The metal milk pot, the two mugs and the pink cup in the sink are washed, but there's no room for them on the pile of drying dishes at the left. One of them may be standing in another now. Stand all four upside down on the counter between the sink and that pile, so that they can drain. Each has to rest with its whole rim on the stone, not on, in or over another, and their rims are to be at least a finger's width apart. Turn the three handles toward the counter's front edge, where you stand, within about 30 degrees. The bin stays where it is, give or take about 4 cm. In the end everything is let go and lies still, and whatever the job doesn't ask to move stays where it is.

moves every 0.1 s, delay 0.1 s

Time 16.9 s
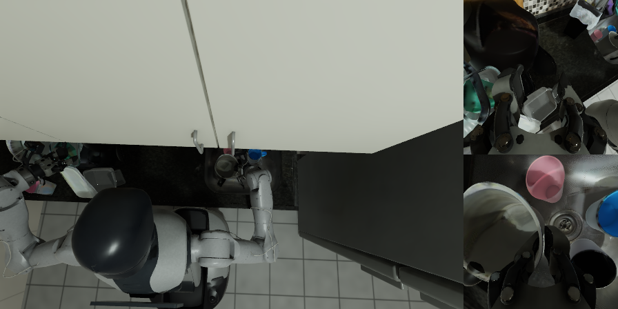C578 R506818306460580544591528532006e535777200 L336735300551557564585480450047e296748199

R494478500498505511495 L535502492496506492500
R491479500498505512495e506493498 L536503492495506491500
R490479501499506512495e507491497 L536503492495506491500
R492482499498505510495 L536503493496506491500
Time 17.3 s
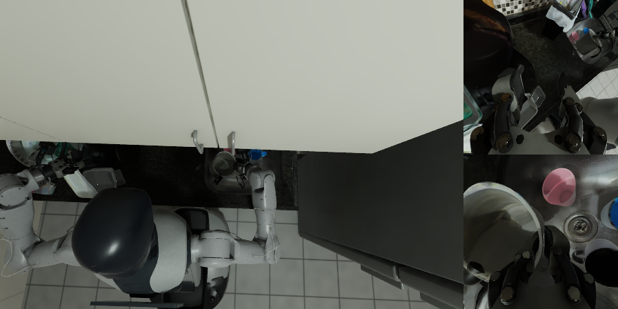C578 R502809306450574545587544524006e537776200 L351736296563554556577466446046e296748200

R490483499498505511495 L537504493496507491500
R489482500499505512495 L537504493495507491500
R488483501499506512495e501498495 L537505494495506491500
R488485500498506512495e502496494 L538505495496507490500
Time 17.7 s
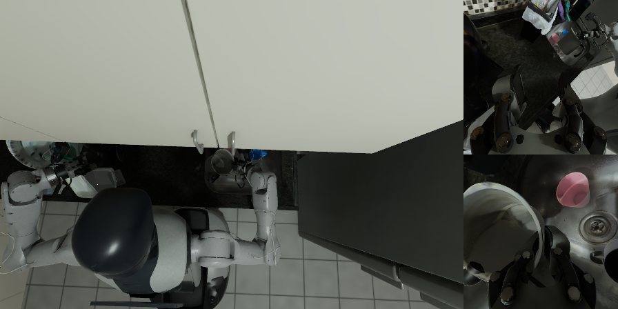C578 R498802306442566548580558516006e537776199 L365736294575547547566453441046e295746201

R490487499498505511495 L538506495496507490500
R490488500499505512495 L537507496497506490500
R490488501499506512495 L538507496497506491500
R489489501498506512495e494505495 L538507495497507491500e494481511
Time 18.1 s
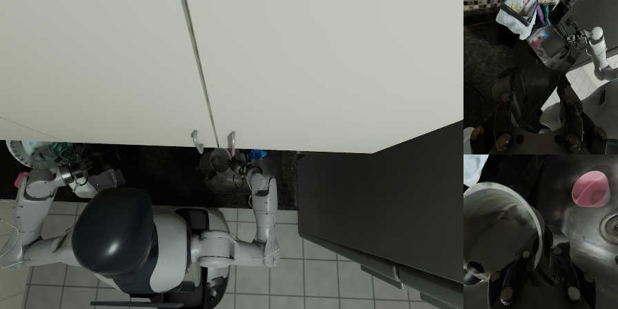C578 R493798305436558550570571508006e536776197 L380737293585536539553442438046e294743204

R493492501499503508495e499501497 L523505496498505495500
R495495500499503507495 L522507497497503495500
R493494501499505510495 L531505499498503492500
R491492501498506512495 L538508496497505491500
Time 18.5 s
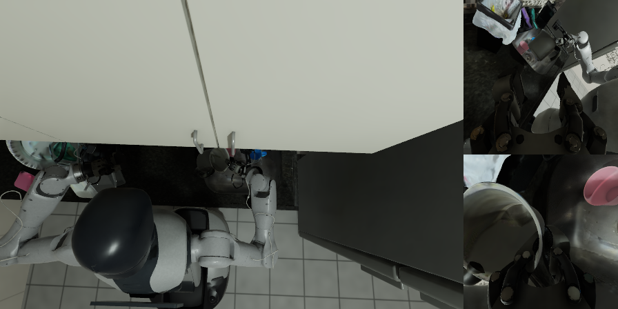C578 R490795306432551553561579503006e533778196 L392738293590528533543436436046e292737208

R494494500499503508495 L523507496497504495500
R495494501500503508495 L523508497498503495500
R494493501499504511495 L531506499499502492500
R494493501498505512495 L537511496497504493500
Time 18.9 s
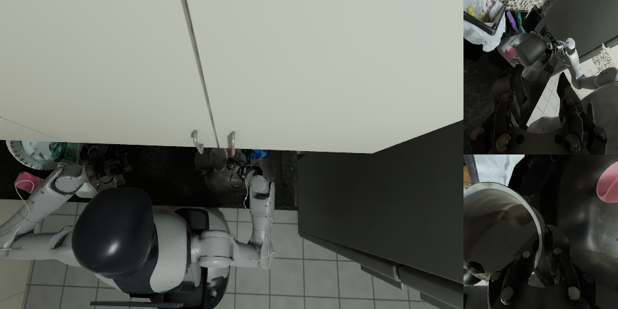C578 R488792306429542556550587498006e530781194 L403739293594517529533431435046e291728216

R497496501499504508495 L523510496497503497500
R496496500499504508495 L522510497497502497500
R495494500498504510495 L530506499498501493500
R494493500498505512495 L537511497498502493500
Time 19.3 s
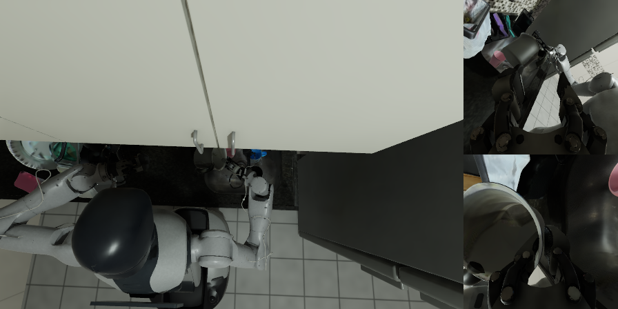C578 R486791306427535559538592493006e525784192 L415740292596509526524427436046e294713229

R497496501499504508495 L523510497498502496500
R496496500499503508495 L524509497498501496500
R495494501499504511495 L530506500499500493500
R495494501499505513495 L538509496498502493500
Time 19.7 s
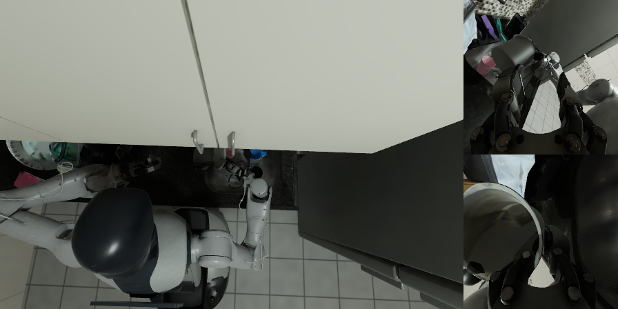C578 R484789306426527562526596489006e521787191 L426742292597500526517424437046e301705246

R497497500499504508495 L524507497498501496500
R497497500499504508495 L524506497499500495500
R496495500498504510495 L530505500499499493500
R495494500498504512495 L538509497498501493500
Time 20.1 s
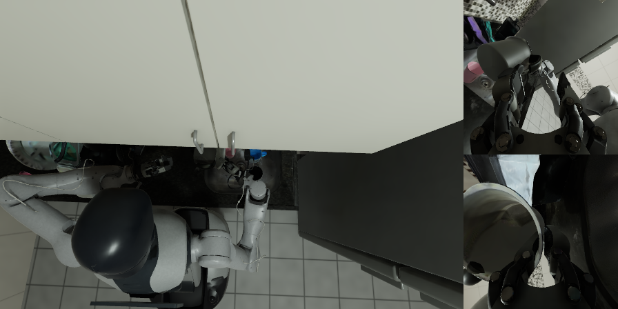C578 R483788307427518566512598486006e515790189 L437744292596492526510422438046e311706260

R497495500499503508495 L524506498499501495500
R496495500499503508495 L524505498499500495500
R496494501499504510495 L530504500498498493500
R495494500499505512495 L536506497498500493500
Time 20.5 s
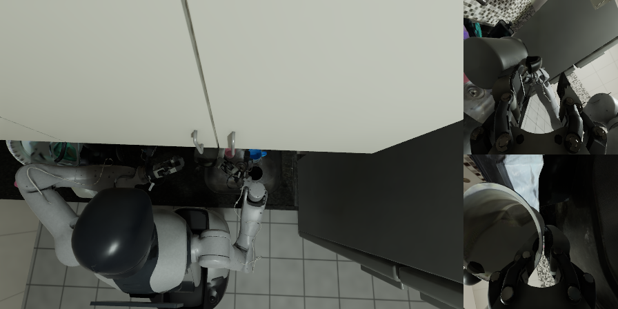C578 R481786307429511569499599483006e510792187 L448746292595484527504420440046e323711271

R496496500499503509495 L525505498499500495500e534505519
R495496500499502507495 L520503500499499496500e533499515
R496495500499503506495 L519503500500499497500
R495495500500502506495 L517502500500500496500
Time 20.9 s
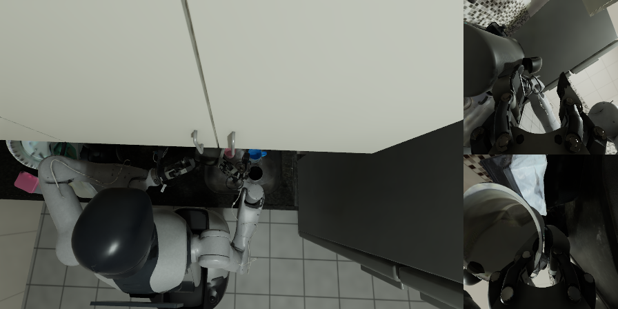C578 R480785307431504572487597481006e504793186 L459747291593477529498419442046e336715279

R496496499500501505495 L514502501499500496500e525499508
R497497500500501504495 L511501501e525492507
R497497500499501503495 L510502500501500499500
R497496500500501503495 L507500501
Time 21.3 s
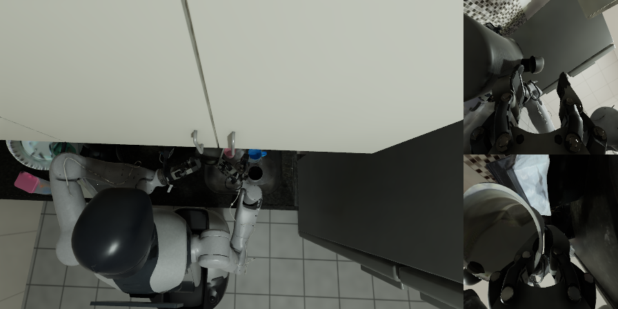C578 R479784307433501574481596481006e501794185 L464747291592473529494418443046e345715282

R498496499 L506501500500499499500e516493503
R498497499500501502495 L505500501e518490502
R498497500500501502495 L506501500500500500500
R498497500500500503495 L504501502
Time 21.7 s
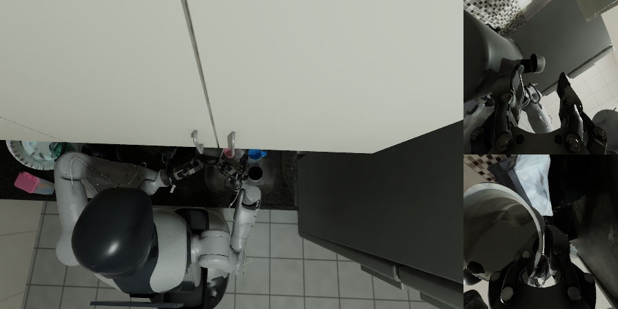C578 R478784307434500575478596481006e500794185 L466748291591472530493418443046e350714283

R498497500 L504500501500500499500
R499498500 L502500500e512494501
R499498500 Le510493500
R499498500
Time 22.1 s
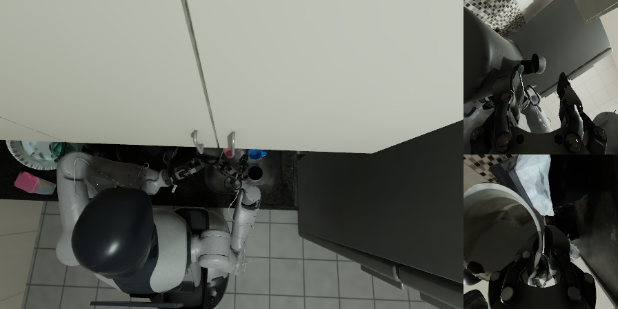C578 R478784307434499575476595480006e499794185 L468747292591470530492418443046e353713284

R499498500
R499498500
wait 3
L507496504501500497500
L513492508501501494500
L515491509501501493500
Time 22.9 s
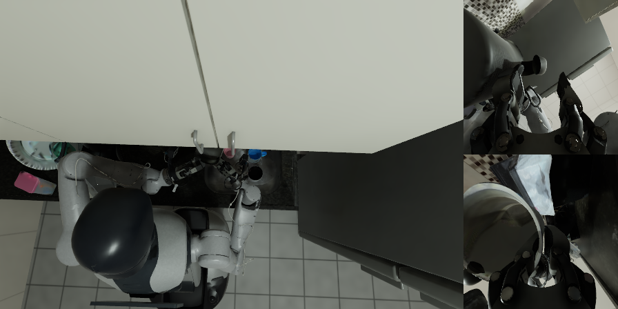C578 R478783307434498575476595481006e499794185 L469747293590468530490419442046e355713284

L514493508501501495500e520500501
L513494505e520493500
L511496503
L507497502
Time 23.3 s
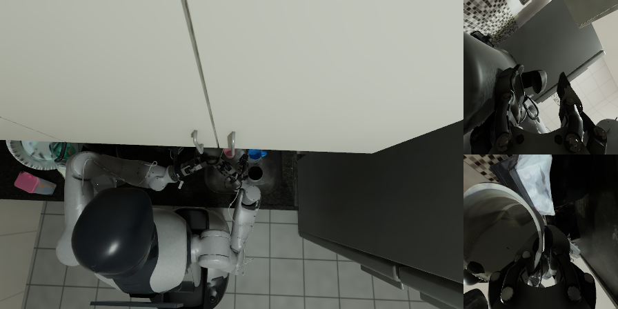C578 R478783307434498575476595481006e499794185 L474744295588463528485420442046e361713284

L504498501
L502498500500500500460
L501498500500500500460e504496499
L501498500500500500467
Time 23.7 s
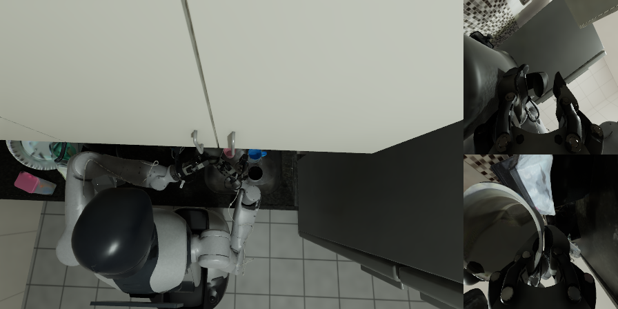C578 R478783307434498575476595481006e499794185 L476743296588463528485420442027e363713284

L500500501500500500481
L500500501500500500482
L500500501500500500482
R500501500500501500540
